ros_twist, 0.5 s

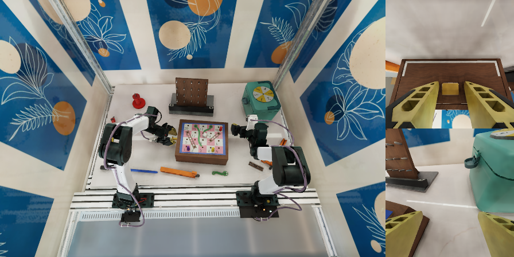R 381 -273 90, 88 20 -42, 16 -98 -13, 93. L 316 108 61, -8 -72 -69, 99 -10 0, 43. Camera -146 7 973, 50 0 -87, -2 -100 -1

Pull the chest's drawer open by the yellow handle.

right_twist: {linear: {x: 0.000, y: 0.000, z: 0.000}, angular: {x: 0.00, y: 0.00, z: 0.00}}
right_gripper: {position: 0.093}
left_twist: {linear: {x: 0.000, y: 0.004, z: 0.000}, angular: {x: 0.00, y: -0.01, z: 0.01}}
left_gripper: {position: 0.000}
